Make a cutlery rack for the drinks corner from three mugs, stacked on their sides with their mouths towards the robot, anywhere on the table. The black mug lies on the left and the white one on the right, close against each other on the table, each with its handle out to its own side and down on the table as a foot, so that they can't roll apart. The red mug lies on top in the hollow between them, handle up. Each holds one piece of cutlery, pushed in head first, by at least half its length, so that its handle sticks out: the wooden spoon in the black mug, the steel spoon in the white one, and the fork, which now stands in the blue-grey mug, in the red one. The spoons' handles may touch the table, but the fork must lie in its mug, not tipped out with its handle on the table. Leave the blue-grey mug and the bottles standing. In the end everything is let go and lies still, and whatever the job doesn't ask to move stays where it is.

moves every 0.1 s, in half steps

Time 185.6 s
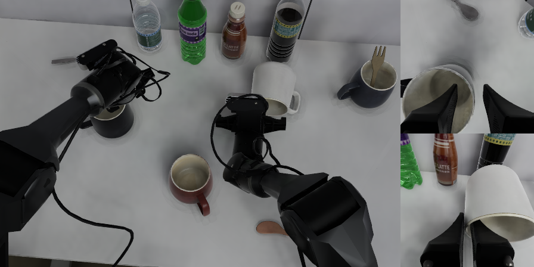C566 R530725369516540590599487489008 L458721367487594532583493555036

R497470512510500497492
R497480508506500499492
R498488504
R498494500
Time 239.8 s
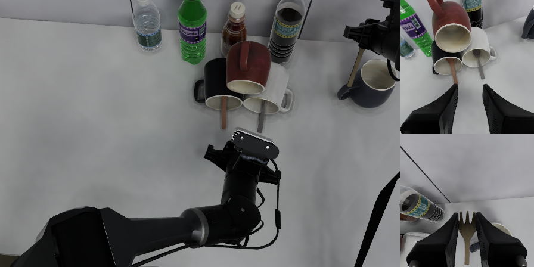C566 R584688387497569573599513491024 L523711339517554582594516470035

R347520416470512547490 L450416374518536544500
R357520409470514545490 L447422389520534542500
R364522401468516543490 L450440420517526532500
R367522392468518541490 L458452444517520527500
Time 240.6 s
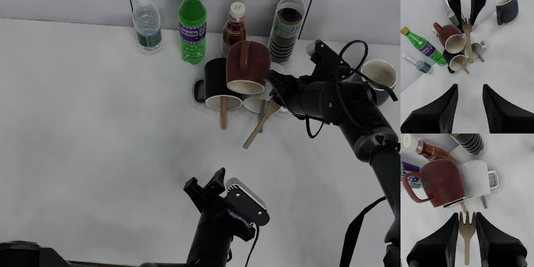C566 R538696352474584547579547461024 L514697314524551583574546450035

R439518409472514519490 L494488505
R457514428477512514490 L494488505
R478508456487508509490 L494490505
R492504477492504505490 L496494504
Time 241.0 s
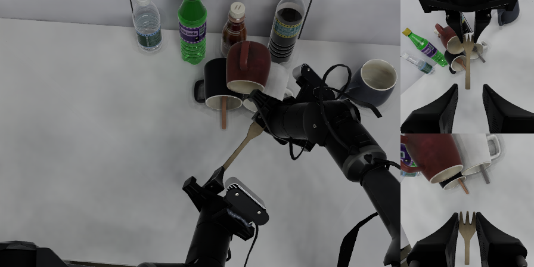C566 R531698342471587540574547452024 L513695314524550583574546451035

R497502488 L498496502
R499500492
R499500492
R499500494
R499500494
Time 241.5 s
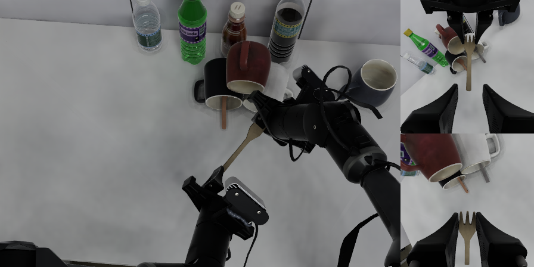C566 R531698341470587540573548451024 L513695315524550584574547451035

R500500496
hold
hold
hold
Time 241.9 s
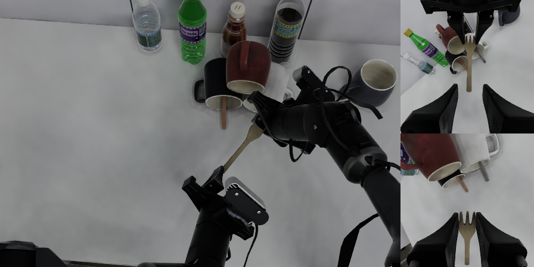C566 R531698341470587539573547451024 L513695315524550584574547451035

hold
L501508512498502500500
L504516526496504498500
L509524533496506498500
L513532535496506498500
L515534527496506498500
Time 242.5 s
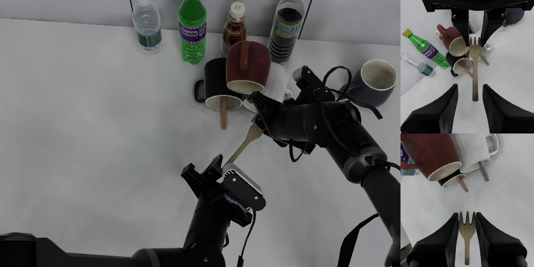C566 R531698341470587539573547451024 L513696320525549583574546451035

L516532519496504500500
L515524509496504498500
L512518503
L512512499
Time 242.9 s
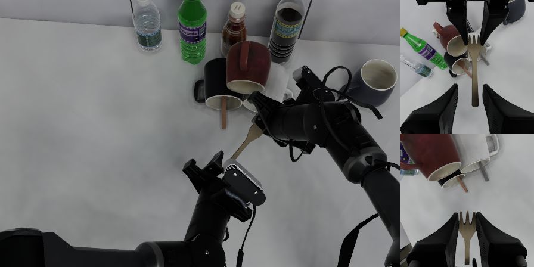C566 R531698341470587539573547451024 L513699323525550583573546450035

L512512497
L510512497
L510512497
L510510497
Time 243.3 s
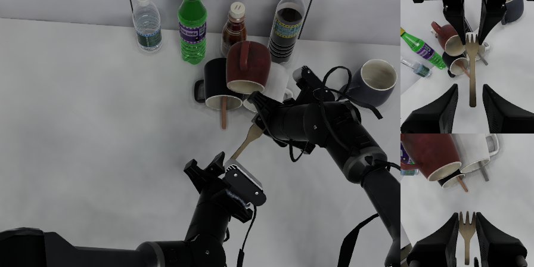C566 R531698341470587539573547451024 L514700323526551582573545449035

L506506497
L504502500
hold
L500500500500500500464
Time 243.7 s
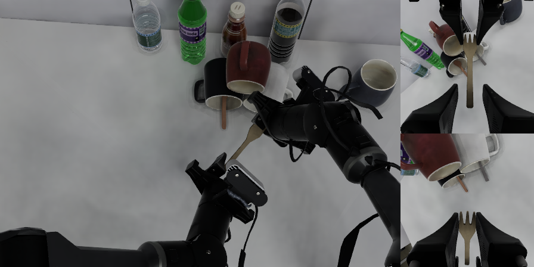C566 R531698341470587539573547451024 L515700323527551582573545449028

L500500500500500500464
L500500500500500500479
L500500500500500500492
L500500500500500500492
L500500500500500500492
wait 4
R500500500500500500522
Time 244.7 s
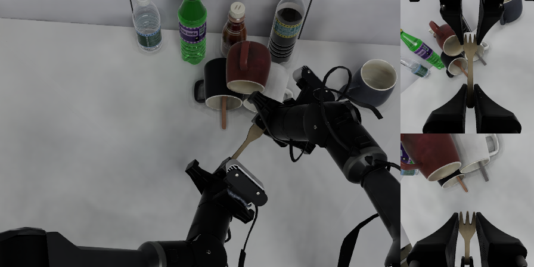C566 R531698341470587539573547451026 L515700323527551582573545449008

R500500500500500500522
R500500500500500500518
hold
hold
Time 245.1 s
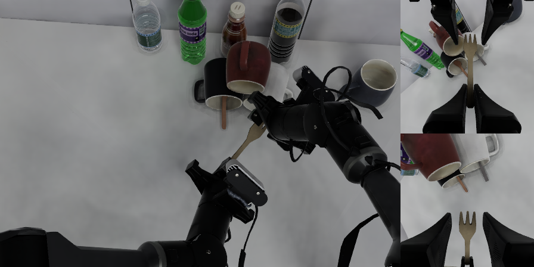C566 R531698341470587539573547451045 L515700323527551582573545449008

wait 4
R517472490502502500500
R534442483502504500500
R581418490508518501500
R621410504512530501500
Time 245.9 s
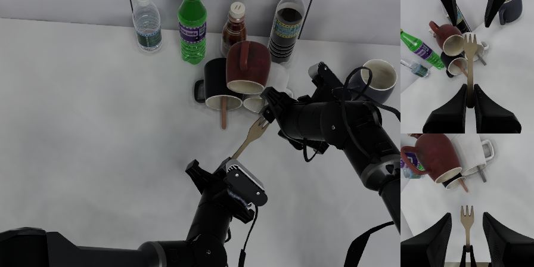C566 R538688339471585543570550448045 L515700323527551582573545449008

R638418515516536500500 L505508510493492493492
R638430515516536498500 L508518519489484485492
R609448510514528499500 L513530533481470470492
R585462506512522497500 L512542541476460460492
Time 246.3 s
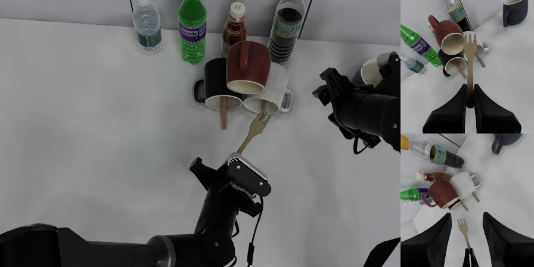C566 R558677341479581555558555441045 L517703326524553581582534454008

R551478503506512497500 L513548547473456454492
R526490501504504498500 L513550547473454454492
R512498501 L510546543476458458492
R508500501 L508540537480462462492
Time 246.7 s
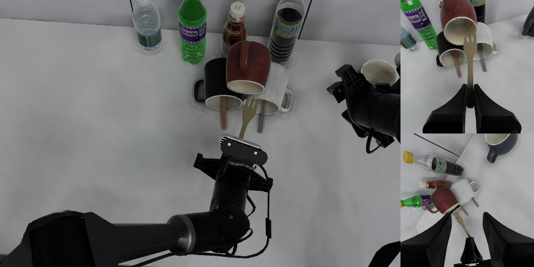C566 R562675341482580557557556440045 L519710334518558580595511471008

R506500501 L507532527485472471492
R506500501 L504524520488478477492
R506500501 L503514510491488487492
R504500502 L500508504495492492492
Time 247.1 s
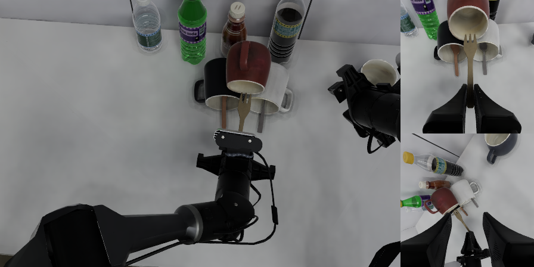C566 R562675341482580557557556440045 L520714338515560578599497484008

L500504500498496496492
hold
hold
hold
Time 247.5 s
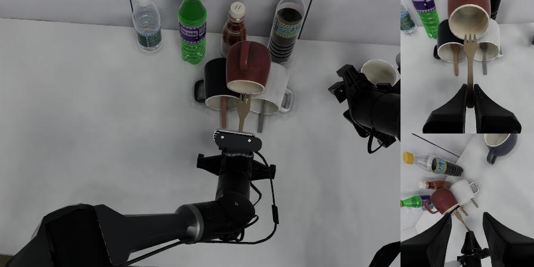C566 R562675341482580557557556440045 L520715338515561578599496484008

hold
L501496512494498501492
L502492524488496501492
L506492546486498501492
L508496562488498503492
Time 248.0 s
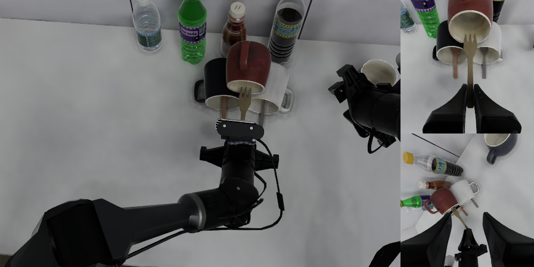C566 R562675341482580557557556440045 L521713341514564576599493487008

L509502569492502503492
L509506569
L508508558
L509508549
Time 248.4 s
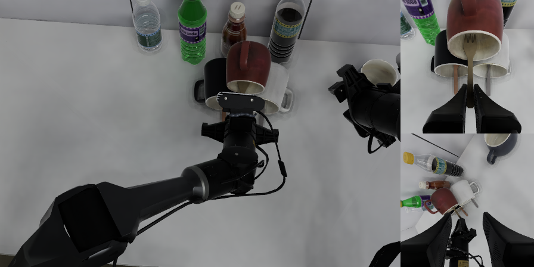C566 R562675341482580557557556440045 L521714354512567574599494489008

L507508535
L506510525502504502492
L505506514
L505506506
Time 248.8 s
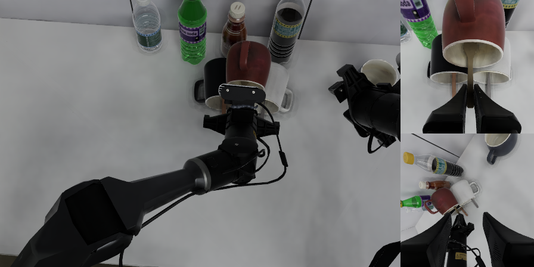C566 R562675341482580557557556440045 L522715357512566574599494489008

L502504504
L500504504
L500504504
L500504502
L500502502
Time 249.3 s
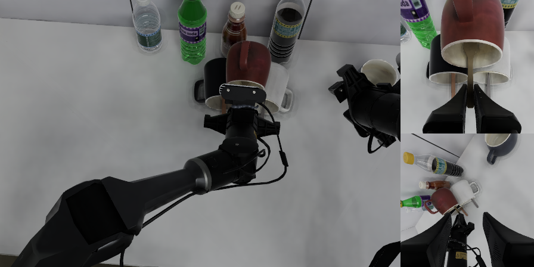C566 R562675341482580557557556440045 L523715358513566574599494488008

hold
hold
hold
L498502500500500500528
